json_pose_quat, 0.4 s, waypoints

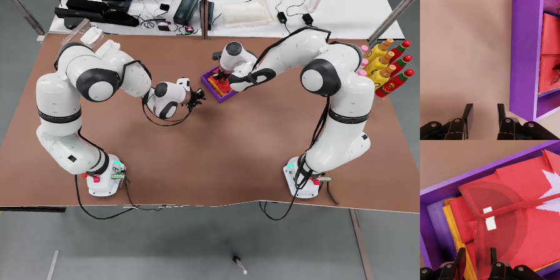R 538 -99 93, 31 9 -95, 26 -96 0, 32. L 403 22 65, 36 -49 -80, 47 -64 61, 28. Camera -245 -20 1088, 36 -1 -93, 1 -100 1
{"right": {"position": [0.538, -0.099, 0.093], "rotation": [0.022, -0.978, -0.131, -0.163], "gripper": 0.032}, "left": {"position": [0.403, 0.022, 0.065], "rotation": [0.303, 0.900, 0.297, 0.100], "gripper": 0.028}}

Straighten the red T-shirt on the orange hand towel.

{"right": {"position": [0.542, -0.098, 0.079], "rotation": [0.021, -0.975, -0.131, -0.176]}, "left": {"position": [0.391, 0.035, 0.071], "rotation": [0.306, 0.899, 0.296, 0.102]}}
